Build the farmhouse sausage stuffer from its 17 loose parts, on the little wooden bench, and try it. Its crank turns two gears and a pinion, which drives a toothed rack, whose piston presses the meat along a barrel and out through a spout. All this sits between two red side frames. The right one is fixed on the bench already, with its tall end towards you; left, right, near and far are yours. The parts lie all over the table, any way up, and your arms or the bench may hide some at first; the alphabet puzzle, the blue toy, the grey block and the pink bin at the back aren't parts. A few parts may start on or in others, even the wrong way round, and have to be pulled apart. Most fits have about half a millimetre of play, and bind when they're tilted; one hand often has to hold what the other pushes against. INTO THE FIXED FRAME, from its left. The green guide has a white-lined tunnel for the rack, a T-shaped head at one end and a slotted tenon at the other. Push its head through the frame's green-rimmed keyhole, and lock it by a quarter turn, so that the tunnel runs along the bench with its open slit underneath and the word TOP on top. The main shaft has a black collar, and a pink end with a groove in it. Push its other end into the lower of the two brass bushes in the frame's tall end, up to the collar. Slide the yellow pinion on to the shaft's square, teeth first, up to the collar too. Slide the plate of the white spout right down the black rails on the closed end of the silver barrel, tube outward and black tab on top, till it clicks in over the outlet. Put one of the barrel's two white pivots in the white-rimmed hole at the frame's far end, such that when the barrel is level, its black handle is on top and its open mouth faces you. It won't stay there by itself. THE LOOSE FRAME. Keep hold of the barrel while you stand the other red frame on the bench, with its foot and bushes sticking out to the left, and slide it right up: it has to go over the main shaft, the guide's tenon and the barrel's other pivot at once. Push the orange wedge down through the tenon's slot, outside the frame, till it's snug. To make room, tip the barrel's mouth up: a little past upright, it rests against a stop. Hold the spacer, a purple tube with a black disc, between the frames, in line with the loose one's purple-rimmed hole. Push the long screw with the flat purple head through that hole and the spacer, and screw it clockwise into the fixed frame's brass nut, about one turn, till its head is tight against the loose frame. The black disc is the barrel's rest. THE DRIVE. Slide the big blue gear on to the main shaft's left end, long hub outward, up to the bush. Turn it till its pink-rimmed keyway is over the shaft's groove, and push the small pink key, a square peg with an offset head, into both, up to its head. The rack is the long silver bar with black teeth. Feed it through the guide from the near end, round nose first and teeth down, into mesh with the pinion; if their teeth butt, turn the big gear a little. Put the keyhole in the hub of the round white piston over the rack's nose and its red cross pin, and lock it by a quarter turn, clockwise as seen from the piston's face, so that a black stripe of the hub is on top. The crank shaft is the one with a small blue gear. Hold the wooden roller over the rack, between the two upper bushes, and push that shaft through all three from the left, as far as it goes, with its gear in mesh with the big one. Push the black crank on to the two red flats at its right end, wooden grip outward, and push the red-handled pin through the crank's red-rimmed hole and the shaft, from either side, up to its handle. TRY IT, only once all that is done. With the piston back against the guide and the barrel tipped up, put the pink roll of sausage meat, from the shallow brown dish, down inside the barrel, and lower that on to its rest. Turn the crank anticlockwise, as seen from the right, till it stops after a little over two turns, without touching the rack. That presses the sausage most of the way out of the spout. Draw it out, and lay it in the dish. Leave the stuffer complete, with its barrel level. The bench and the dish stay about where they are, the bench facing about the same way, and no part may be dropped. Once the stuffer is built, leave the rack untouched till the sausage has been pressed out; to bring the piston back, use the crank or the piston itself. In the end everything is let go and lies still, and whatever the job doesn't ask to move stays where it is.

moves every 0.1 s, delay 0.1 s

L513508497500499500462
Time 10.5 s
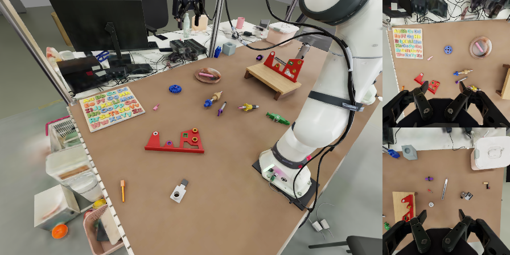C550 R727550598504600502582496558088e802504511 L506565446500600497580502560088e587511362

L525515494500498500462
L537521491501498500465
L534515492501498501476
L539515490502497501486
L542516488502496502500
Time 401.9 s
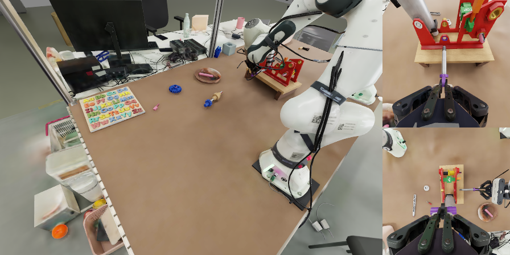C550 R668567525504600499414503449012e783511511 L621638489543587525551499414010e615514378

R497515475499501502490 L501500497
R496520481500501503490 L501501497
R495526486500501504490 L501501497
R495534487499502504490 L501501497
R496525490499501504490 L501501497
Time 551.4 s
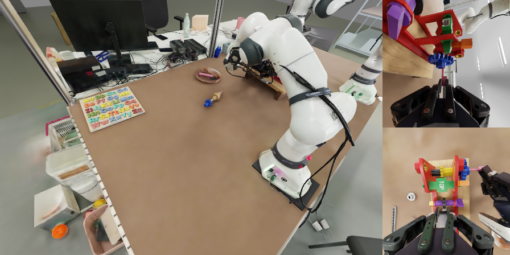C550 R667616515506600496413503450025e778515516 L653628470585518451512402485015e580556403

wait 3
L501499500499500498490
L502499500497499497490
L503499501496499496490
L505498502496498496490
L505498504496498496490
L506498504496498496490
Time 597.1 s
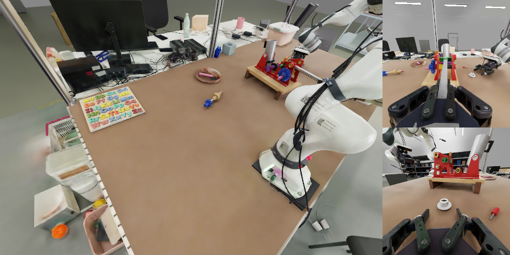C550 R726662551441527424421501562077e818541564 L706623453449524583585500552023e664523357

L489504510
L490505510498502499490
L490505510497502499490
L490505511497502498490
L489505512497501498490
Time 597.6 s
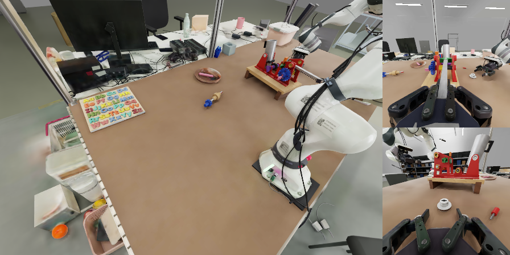C550 R726662551441527424421501562077e818541564 L705623454449523583585500552023e664523357

L488505514497501498490
L487505515497501498490
L486505516497501498490
L485505517497501498490
L484505518497501498490
L484505518497501498490
L484505518497501498490
L484505518497501499490
L484504518497501499490
L484504518497501499490
L484504518497501499490
L484504518497501499490
L484504518497501499490
L484504518497501499490
L484504518497501499490
L484504518497501499490
L484504518497500499490
L484504518497500499490
L500500500500500500490
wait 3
L498502501499500500490
L495504502498500499490
L494505503
L492506504497501499490
L491506505497501499490
L490506506497501499490
L491506506497501498490
L491506506497500498490
L491506506497500498490
L491506506497500498490
L491506506497500498490
L491506506497500498490
L491505506497500498490
L491505506497500499490
L491504506497500499490
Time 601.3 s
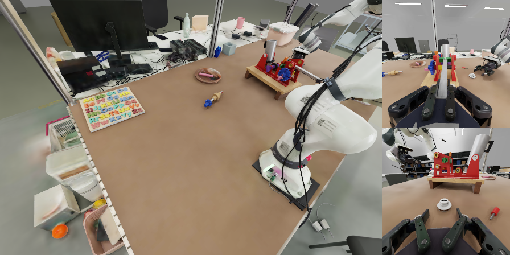C550 R726662551441527424421501562077e818541564 L705623455450523583586500551023e664523358

L491504506
L491504506
L491504506
L491504506
L491504506
L491504506
L491504506
L491504506
L491504506
L491504506
L491504506
L491504506
L491504506
L491504506
L491504506
L491504506
L491504506
L491504506
L491504506
L491504506
L491504506
L491504506
L491504506
L491504506
L491504506
L491504506
L491504506
L491504506
L491504506
L491504506
L491504506
L491504506
L491504506
L491504506
L491504506
L491504506
L491504506
L491504506
L491504506
L491504506
L491504506
L491504506
L491504506
L491504506
L491504506
L491504506
L491504506
L491504506
L491504506
L489504508497501499490
L488505509497501499490
L487505510496501498490
L486506512496501498490
L485506514496501498490
L483506515496501498490
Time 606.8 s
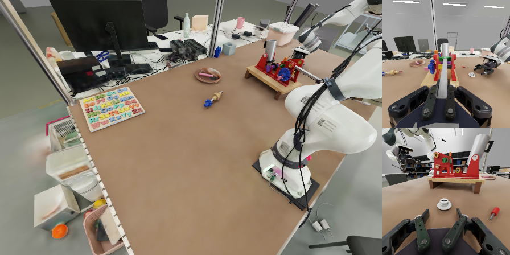C550 R726662551441527424421501562077e818541564 L705624454451525584586500551023e663522358

L484506515496501499490
L484505516497500499490
L485504516
L485504516
L485504516
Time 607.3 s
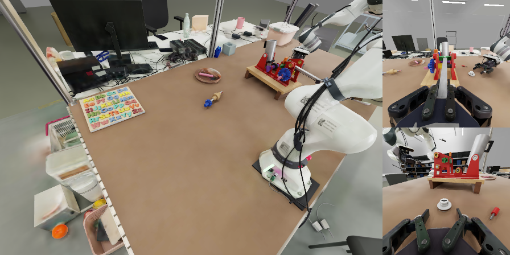C550 R726662551441527424421501562077e818541564 L705625454452526584587500550023e662522358

L485504516
L485504516
L485504516
L485504516
L485504516
L485504516
L485504516
L485504516
L500500500500500500490
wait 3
L498500503
L496500505
L494500508
L492500510
L490500511
L489500511
L489501512
L488501513
L489502514
L490502515
L491501516
L491500516
L490499516
L489498516
L488498516
L487498515
L487499516
L487501516
L487501517
L488501518
L487500519
L486500520
L486500520
L486499520
L486499520
L486500519
L486500519
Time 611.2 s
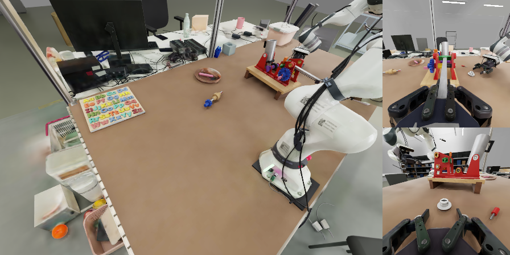C550 R726662551441527424421501562077e818541564 L705625455453526584587499549023e662521358

L487500518
L487500518
L487500518
L487500518
L487500518
L487500518
L487500518
L487500518
L487500518
L500500500
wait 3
L498500502
L496500503
L496500504
L495500505499499501490
L495499506
L494499507
L494499507
L494499507
L494499507
L494499507
L494499507
L494499507
L494499507
L494499507
L494499507
L494499507
L494499507
L494499507
L494499507
L494499507
L494499507
L494499507
L494499507
L494499507
L494499507
L494499507
L494499507
L494499507
L494499507
L494499507
L494499507
L494499507
L494499507
L494499507
L494499507
L494499507
L494499507
L494499507
L494499507
L494499507
L494499507
L494499507
L494499507
L494499507
L494499507
L494499507
L494499507
L494499507
L494499507
L494499507
L494499507
L494499507
L494499507
L494499507
L494499507
L494499507
L494499507
L494499507
L494499507
L494499507
L494499507
L494499507
L494499507
L494499507
L493499508
L492499510498498500490
L491499511497498500490
L490499513496498500490
L489500515496498500490
L488500516495498500490
L488500516495498500490
L488501516495498500490
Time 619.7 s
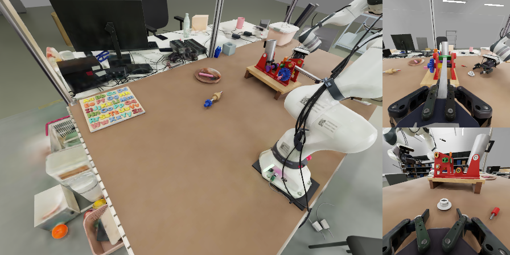C550 R726662551441527424421501562077e818541564 L705625455453527584587499549023e661521358

L488501516495498500490
L488501516496498501490
L487502516496498501490
L487502516496498501490
L487502516496498501490
L487502516496498501490
L487502516496498501490
L487502516496498501490
L487502516496498501490
L487502516496498501490
L487502516496498501490
L500500500500500500490
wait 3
L498501503499500500490
L496501505498499500490
L494502508497499500490
L492502510496499500490
L491502511496499500490
L490502511496499500490
L489503511496499500490
L488503512496499500490
L488504513496499500490
L489505513496499500490
L490505514496499500490
L491505515496499500490
L491504516496499500490
L492503516496499500490
L492502516496499500490
L491501517496499500490
L490500516496499500490
L489499516496499500490
L488500515496499500490
L487500515496499500490
L486502515496499501490
L485503515496499501490
L486504515496499501490
L487505516496499501490
L487505517496499501490
L488504518496499501490
L487504519496499501490
L486503520496499501490
L486503520496499501490
L486503520496499501490
L486503519496499501490
L486502519497499501490
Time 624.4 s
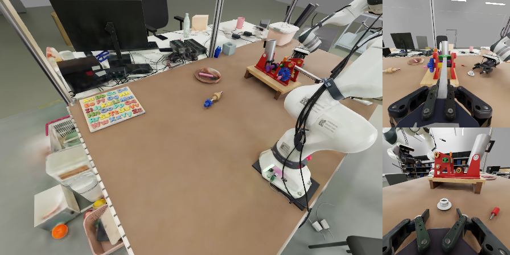C550 R726662551441528424421501562077e818541564 L705624455453529583587498550023e661521359

L486502518497499501490
L486501518497499501490
L486501518497499501490
L486501518497499501490
L486501518497499501490
L486501518497499501490
L486501518497499501490
L486501518497499501490
L486501518497499501490
L500500500500500500490
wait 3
L498500502499500501490
L496501503498499501490
L496501504497499501490
L495501505497499501490
L494501506497499501490
L494501507497499501490
L494501507497499501490
L494501507497499501490
L494501507497499501490
L494501507497499501490
L494501507497499501490
L494501507497499501490
L494501507497499501490
L494501507497499501490
L494501507497499501490
L494501507497499501490
L494501507497499501490
L494501507497499501490
L494501507497499501490
L494501507497499501490
L494501507497499501490
L494501507497499501490
L494501507497499501490
L494501507497499501490
L494501507497499501490
L494501507497499501490
L494501507497499501490
L494501507497499501490
L494501507497499501490
L494501507497499501490
L494501507497499501490
L494501507497499501490
L494501507497499501490
L494501507497499501490
L494501507497499501490
L494501507497499501490
L494501507497499501490
L494501507497499501490
L494501507497499501490
L494501507497499501490
L494501507497499501490
L494501507497499501490
L494501507497499501490
L494501507497499501490
L494501507497499501490
L494501507497499501490
L494501507497499501490
L494501507497499501490
L494501507497499501490
L494501507497499501490
L494501507497499501490
L494501507497499501490
L494501507497499501490
L494501507497499501490
L494501507497499501490
L494501507497499501490
L494501507497499501490
L494501507497499501490
L494501507497499501490
L494501507497499501490
L494501507497499501490
L494501507497499501490
L494501507497499501490
L494501507497499501490
L495501504497499501490
L497502502497499501490
L497503501496499502490
L498505499494498503490
L498505499494498503490
L498505499495498502490
L498504499495498501490
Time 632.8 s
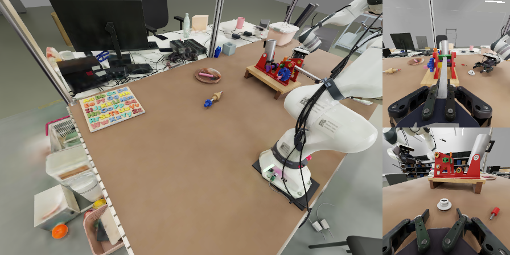C550 R726662551441527424421501562077e818541564 L705625455453529583587500549023e660521359

L498504499495498501490
L498504499496498501490
L498504499496498501490
L498504499496498501490
L498504499496498501490
L498504499496498501490
L498504500496498501490
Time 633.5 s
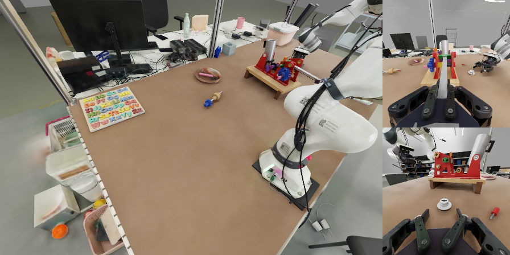C550 R726662551441527424421501562077e818541564 L705625455453530583587501549023e660521359

L499504500496498500490
L500503500497498500490
L504502499
L507502496
L507502495
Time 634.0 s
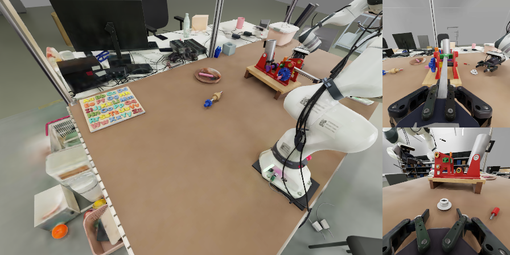C550 R726662551441527424421501562077e818541564 L702625456450531581586502552023e660521360

L507502495
L507503495
L507503495
L507503495
L507503495
L507503495
L506503495
L504502497
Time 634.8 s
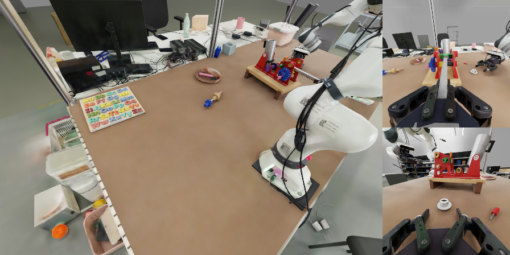C550 R726662551441527424421501562077e818541564 L703625456450532581586503552023e660521360

L503502498
L502502498
L502502498
L502502498
L502502498
L502502498
L502501499
L502501499
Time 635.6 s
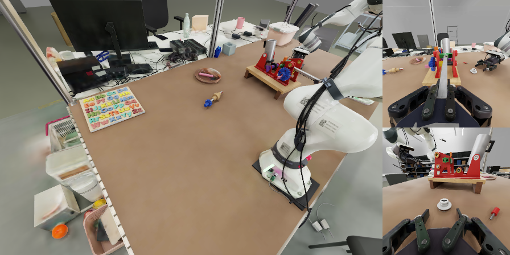C550 R726662551441527424421501562077e818541564 L704626455451533581586503551023e660521360

hold
hold
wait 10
L498499502501500499490
L498500504502500498490
L497500505
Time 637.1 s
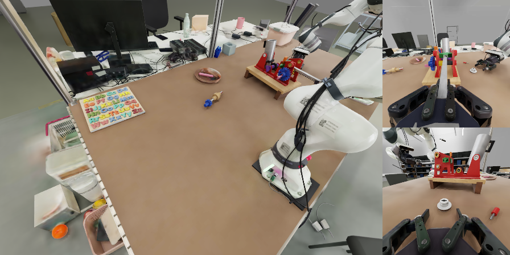C550 R726662551441527424421501562077e818541564 L704626455451533581586503551023e661521360

L497499505
L497499505
L498499506502501498490
L498499506502501498490
L497499507502501498490
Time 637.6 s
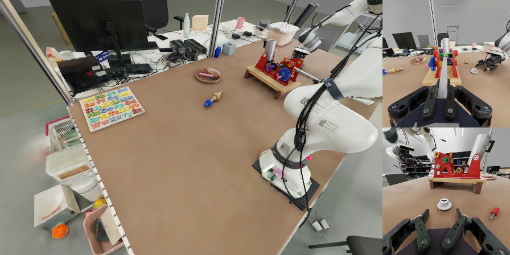C550 R726662551441527424421501562077e818541564 L703626456450532580586503552023e661521360

L497500507
L498500506
L499500505502501498490
L499500505502502498490
L499500505502502498490
L499500504502502498490
L499500504502502498490
L499500504502502498490
L499500504502502498490
L499500504502502498490
L499500504
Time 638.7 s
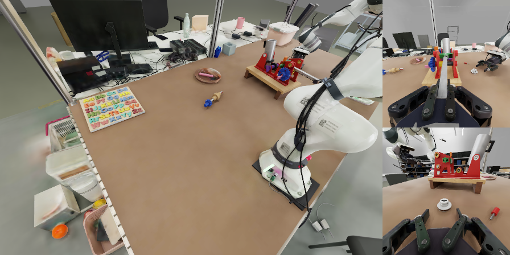C550 R726662551441527424421501562077e818541564 L703626457450532580585503552023e660521360

L498499503
L498499501
L498498500
L498498500
L498498500
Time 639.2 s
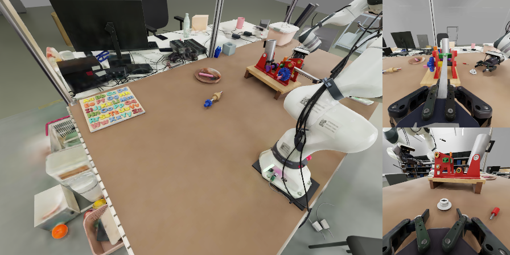C550 R726662551441527424421501562077e818541564 L703626458451532581586501551023e660521360

L498498500
L498498500
L499498500
L499498499
L499498498
L500498498
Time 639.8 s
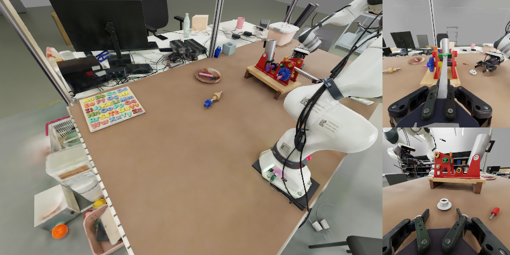C550 R726662551441527424421501562077e818541564 L703627458452532582586501551023e660521360

L500498498
L500498498
L500498498
L500498498
L500498498
L500498498
L500498498
L500498498
L499498499
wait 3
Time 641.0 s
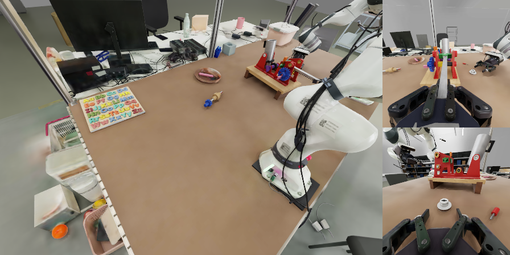C550 R726662551441527424421501562077e818541564 L703626457452532582586500550023e660521360

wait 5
L500500501
L499500503
L498500504
L498500505
L498500505
L498500505499499500490
L498500505
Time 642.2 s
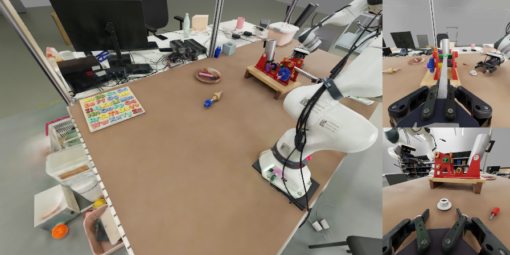C550 R726662551441527424421501562077e818541564 L702626459452532582586500551023e659521361

L498500505
L498500505
L498501506
L498501505
L499501505
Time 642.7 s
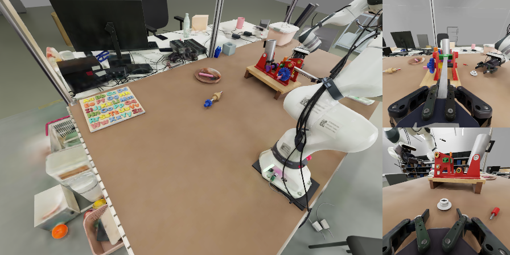C550 R726662551441527424421501562077e818541564 L701626460452532581586500551023e659521361

L500501504
L500501503
L501501503
L501501503
L501501503
L501501503
L501501503
L501501503
L501501503
L501501502
L501502501
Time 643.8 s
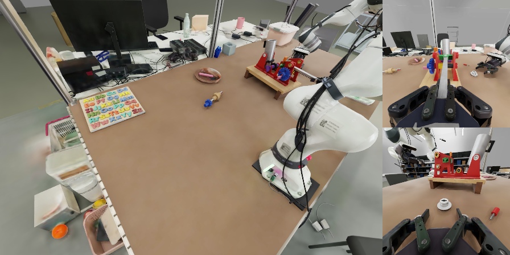C550 R726662551441527424421501562077e818541564 L701625460451532581586500551023e659521361

L502502500
L502502500
L502502500
L501502501
L500502502
L500502503
L499502504
L499502504
L499502505
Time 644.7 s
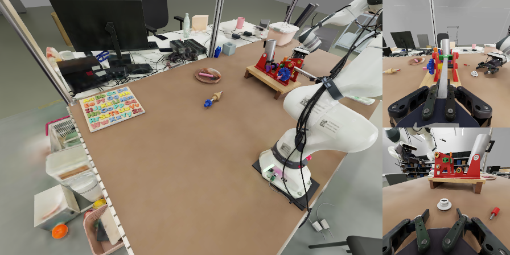C550 R726662551441527424421501562077e818541564 L700625461451532581586500551023e659521361

L499502505
L498502505
L498503505
L497503506
L497503506
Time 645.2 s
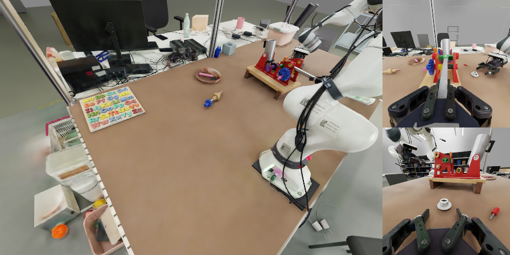C550 R726662551441527424421501562077e818541564 L700625463451532581586500552023e658521362

L497503507
L496503508
L496503508
L496503508
L496503507
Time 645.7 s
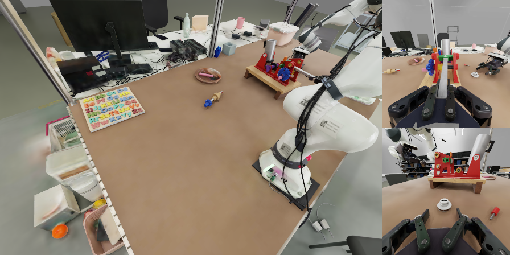C550 R726662551441527424421501562077e818541564 L699625463451533581586500552023e658521362

L497503506
L497502505
L498502504
L498502503
L499502503
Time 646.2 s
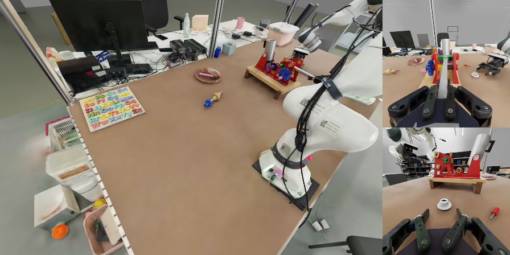C550 R726662551441527424421501562077e818541564 L699625464451533581586500552023e658521362

L499502503
L499502502
L499502502
L499502502
L499502502
L499502502
L499502502
L499502502
L499502502
L500502502
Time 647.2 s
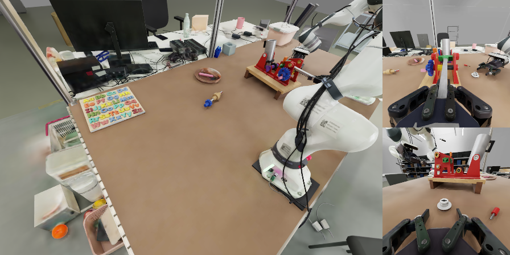C550 R726662551441527424421501562077e818541564 L698625465451533581586500552023e658521363

L500502502
hold
hold
hold
L502501498
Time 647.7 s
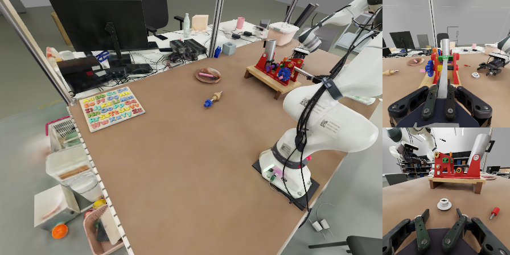C550 R726662551441527424421501562077e818541564 L698626465451532581586501551023e658521363

L502501498
L502501498
R493502492 L501501500
R486504483 L500501502
R480506476 L498501504
R477509473e501510506 L497501506
R481509479e507512507 L498501506
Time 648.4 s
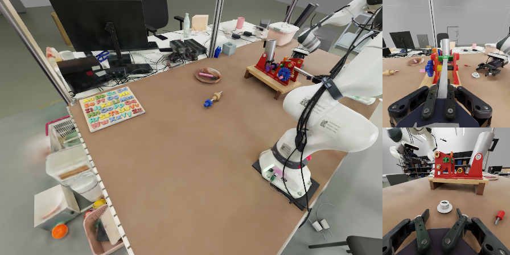C550 R724662547442527423420501560077e816541564 L698626466451532581586501551023e658521363

R483509482 L497501506
R486508486500503502500 L497500506
R489507490500503502500 L498500505
R490505492500503502500e517516509 L498500504
R490505493500503502500e519516509 L499500504
